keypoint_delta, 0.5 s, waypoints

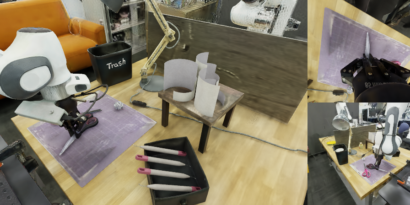R -273 468 440, 0 100 -1, -95 0 31, 18. Camera 486, 0 61 79, 100 1 0

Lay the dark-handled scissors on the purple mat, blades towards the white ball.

R512453502480501500520501502
